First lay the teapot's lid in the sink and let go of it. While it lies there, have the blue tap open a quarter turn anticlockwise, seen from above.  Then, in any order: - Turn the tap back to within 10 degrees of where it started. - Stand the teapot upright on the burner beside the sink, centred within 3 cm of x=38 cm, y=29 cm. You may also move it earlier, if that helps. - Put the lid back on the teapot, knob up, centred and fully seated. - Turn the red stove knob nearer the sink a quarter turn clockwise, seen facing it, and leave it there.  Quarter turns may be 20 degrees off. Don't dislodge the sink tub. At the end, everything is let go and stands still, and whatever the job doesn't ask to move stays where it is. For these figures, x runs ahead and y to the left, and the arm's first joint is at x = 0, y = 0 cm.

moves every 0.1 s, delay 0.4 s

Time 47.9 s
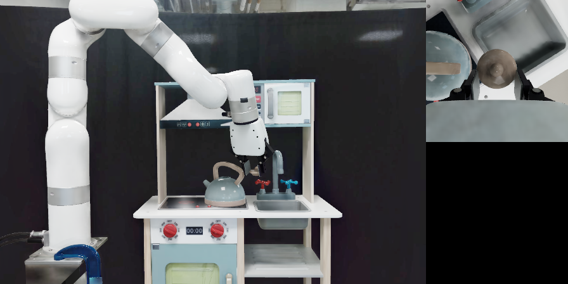C503 R529536514518594530418498557043e424434472

R466504493e465507490
R480504496e479505494
R492502498e492502498
R498501499
hold
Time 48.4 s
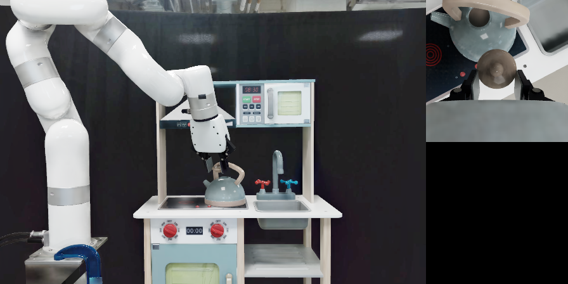C503 R503534510519593532414500551043e399434463

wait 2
R506502511e511497502
R518509536500502499490e536492510
R523516557501504499490e553492519
R514518551e544496519
R504510523e521499510
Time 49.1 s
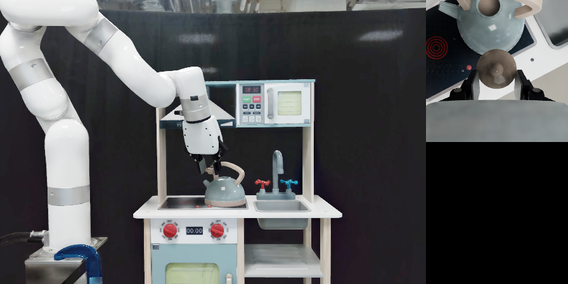C503 R500535510519593532414500551043e396435463

R501502504
hold
hold
hold
R501500502
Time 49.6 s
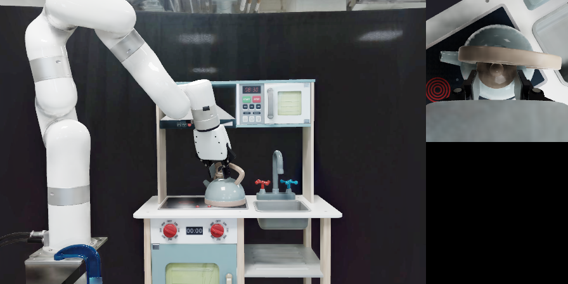C503 R507540529521592532416500554043e412433468

R502501503501501500490
R502501503
R501501503
R502501503501500499490
R502501502
R500502501
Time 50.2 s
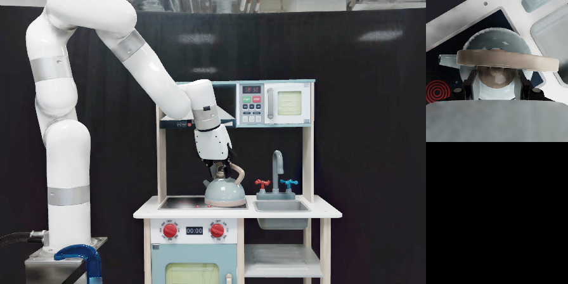C503 R507540529521592533416500555043e412433468

R500501501
R500502501
R501502502
R501502502
R501501501
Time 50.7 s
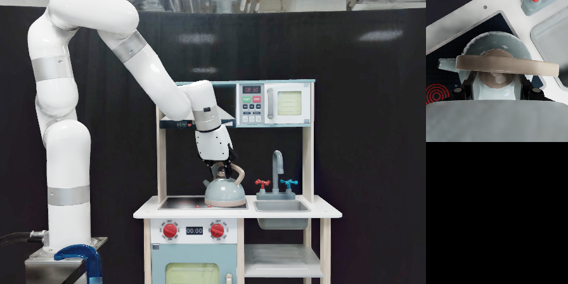C503 R508540530522592534416500555043e413433469

R500502501499499500490
R500503501498499501490
R500503500
R500502500499499501490
R500502500
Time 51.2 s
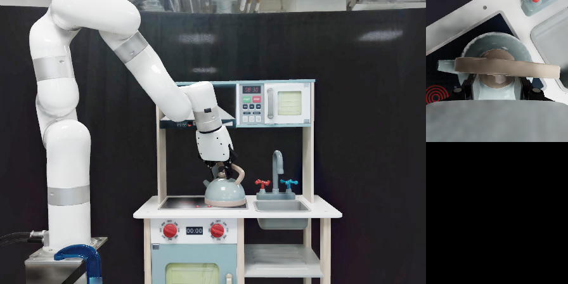C503 R509541531522592534416500555043e414433470

hold
hold
hold
hold
R500501498499499500514
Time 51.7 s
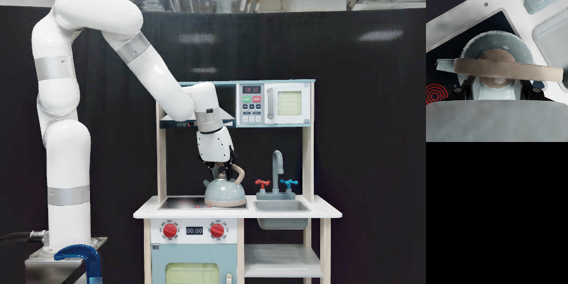C503 R508542531520593532415500553043e415433470

R501501497499499500506
R501499498
R500498499
R497494495
R495490492
R492482485
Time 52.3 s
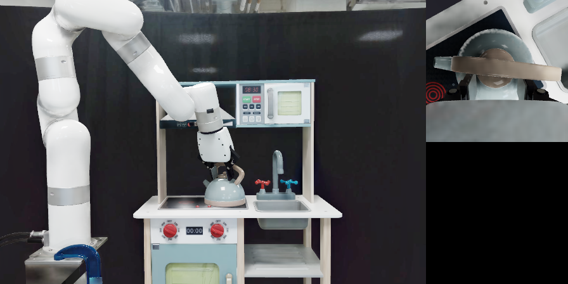C503 R509542531520593531415501552050e415433470

R489476480
R488469476501501499479
R485466474501501500479
R492478484501501499486
R501492496
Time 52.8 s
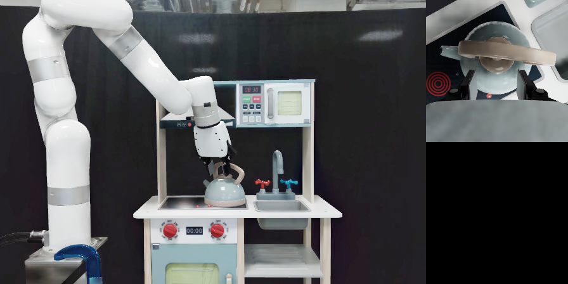C503 R505537526519593531415500552049e409433467

R499502500
hold
hold
hold
R500505496500501503500e503499503
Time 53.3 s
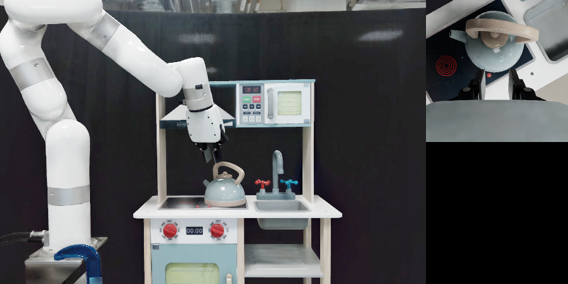C503 R501527518520593532415500553029e396435461

R499516486501506509500e511497509
R499530474503512517500e521495515
R497539466507516523500e533494519
R495543463512520527500e544495517
R494540464517523528500e552499511
R496534468521525527500e556503502
R502526472525526523500e556507491
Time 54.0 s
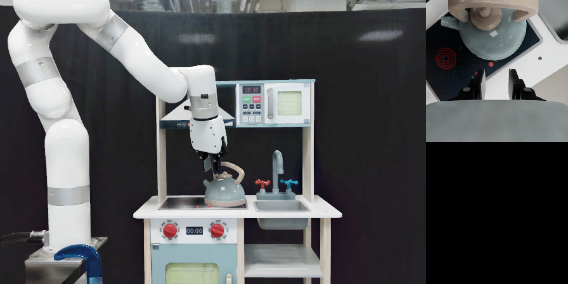C503 R500536511506594534424482562029e403434464

R510518473527527518500e552511482
R516511472525527513500e543514474
R517506477522523507500e532514473
R515503481517518504500e523512477
R509502485510511502500e513508485
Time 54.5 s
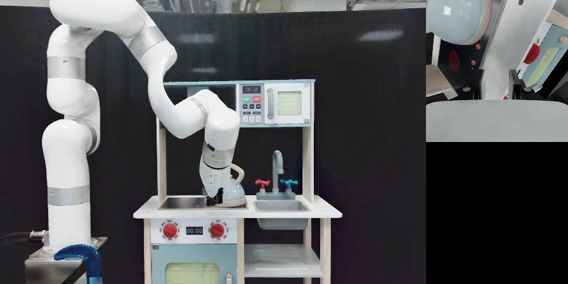C503 R498552496489569572475428565029e428435466

R503501493504503500500e506504494
R501501499
hold
hold
hold
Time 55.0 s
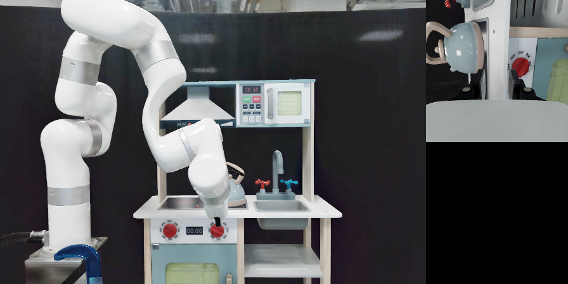C503 R505554486510543590501410543029e442440455

hold
R500502501501501502500e503502499
R501508504505500505500e515509493
R500516508510500509500e530519486
R500524511514501513500e540530481
R498530513516500515500e544539479
R497533513517500516500e544547479
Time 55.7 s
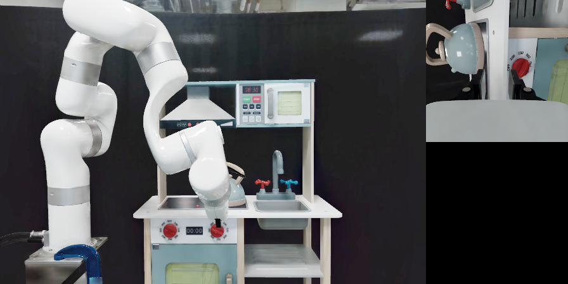C503 R505554486510542590502409542029e443441455

R496532513517501515500e539549481
R494529511515502513500e531547484
R494523508512501511500e522539488
R496515505507500507500e513525493
R499507502502501502500e505510497
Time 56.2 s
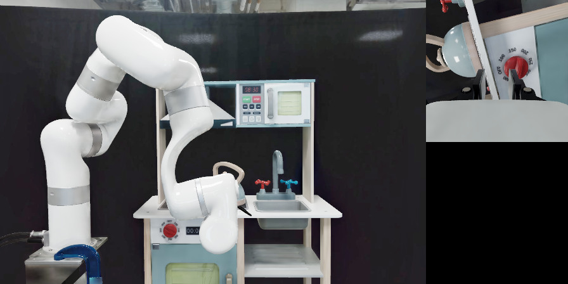C503 R504567493503515599526404514029e463459445

hold
hold
hold
hold
R500500501
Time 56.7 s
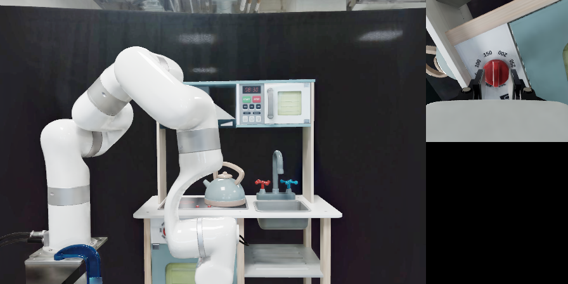C503 R503575496504501600539408499029e472473441

R500500503
R500499504
R500499504
R500500503
R500500503
R500500503
R499500503
R499500503
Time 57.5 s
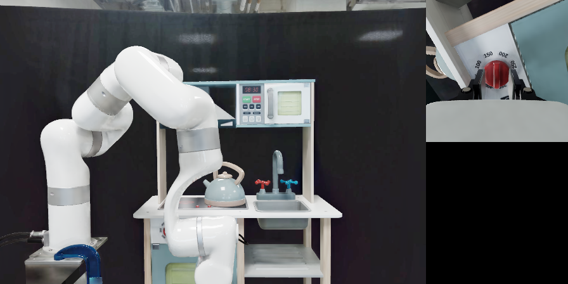C503 R503575497504501600539408499029e472473441

R500500503
R500500503
hold
R500500502
R500500502
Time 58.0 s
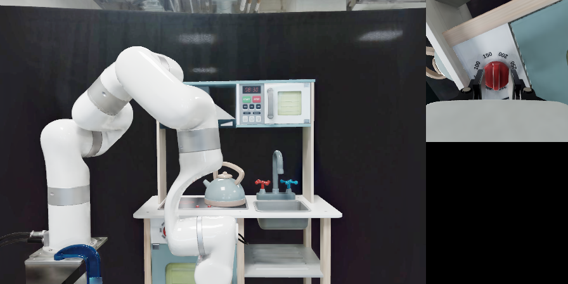C503 R503575499504501600539408499029e472473441

R500500503
R500500503
R500499502
R499500501501499500478
R500500501500499500478
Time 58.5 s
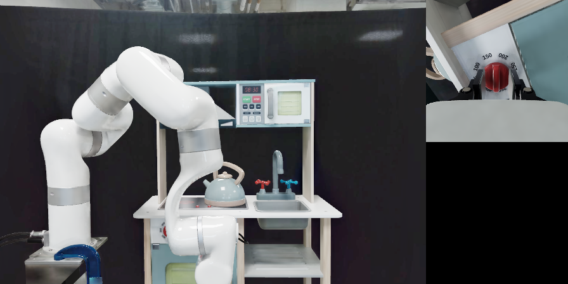C503 R503575500504501600539408499029e473473442

R500500500500500500486
hold
hold
hold
hold
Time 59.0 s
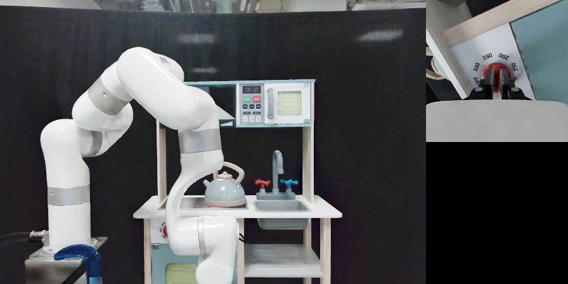C503 R503575500503500600538408499008e473473442

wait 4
R500500500500500515500
R500500500501500530500
R500500500501500540500
R500500500502500548500
R500500500502500549500
R500500500502500549500
R500500500501499545500
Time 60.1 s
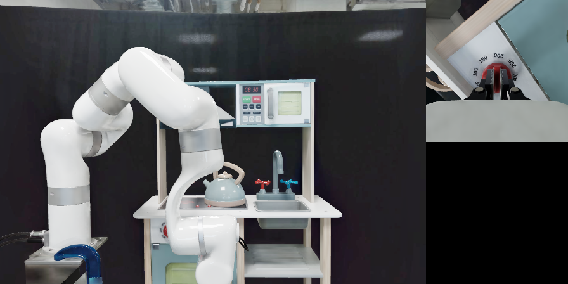C503 R503575500504500600567426498008e473473443

R500500500501499542500
R501500500501500532500
R501500500501500523500
R501500500500500512500
hold
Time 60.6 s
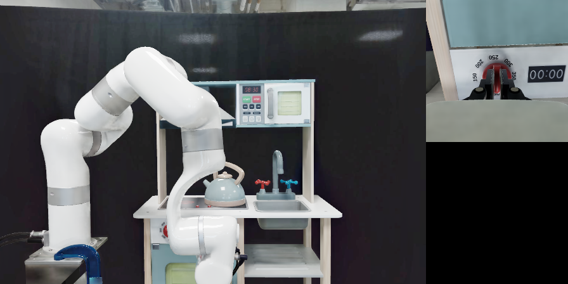C503 R503575500504499600600504496008e475473446

hold
hold
hold
R500500501500500499521
R500500501500500499521
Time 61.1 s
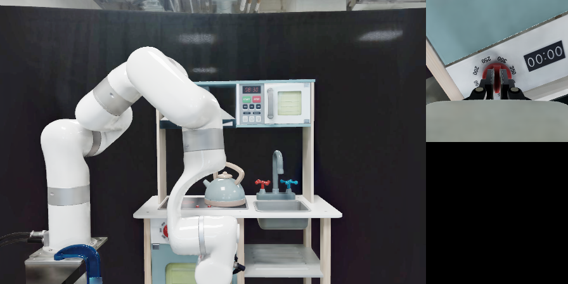C503 R503575500504499600591541497008e475473448

R500500500500500500515
hold
hold
hold
hold
hold
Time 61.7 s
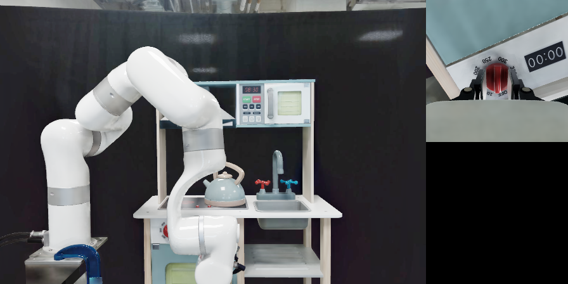C503 R503575500504500600592540497027e474472448

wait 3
R502492494499500500500e495493497
R506474479496499499500e481475490
R509456460491499498500e463456486
R507446447487500497500e449446488
R500447445485501497500e443448495
R496457452485502498500e448458503
R496473470489502499500e466474506
R498489490496501499500e486490504
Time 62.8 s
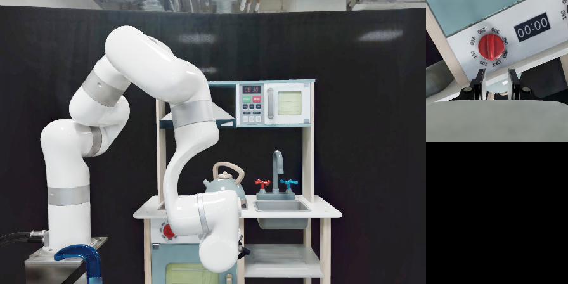C503 R504563488502509600591540495027e465462444

R499498500
hold
hold
hold
hold
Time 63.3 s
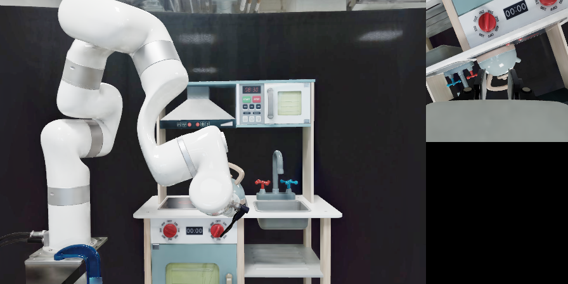C503 R503548472504527596592537485027e447446444

hold
hold
hold
hold
hold
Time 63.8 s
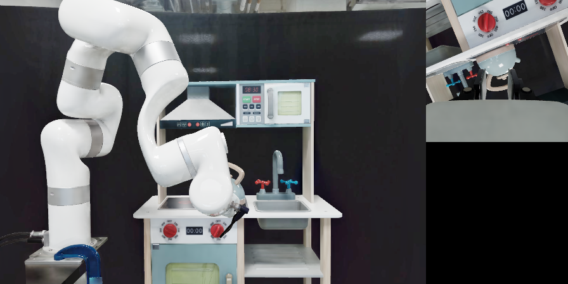C503 R503548472504527596592537486027e447446444

hold
hold
hold
hold
hold
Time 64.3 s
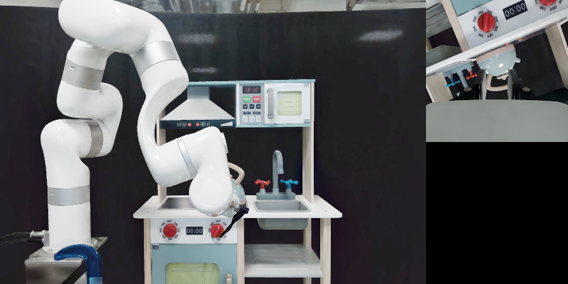C503 R503548472504527596592537486027e447446444

done
